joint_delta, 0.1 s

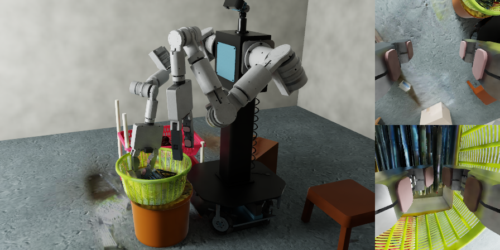R joints -24 112 21 -28 46 74 -54, 559 38 386, 20 5 -98, 96 19 21, 24. L joints -144 -81 114 -107 -54 149 -14, 459 415 673, -5 1 -100, -69 -73 3, 102. Camera 901 1675 1273, -32 -88 -34, -94 34 0

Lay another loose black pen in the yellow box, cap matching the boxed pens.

R500500500500500500500499
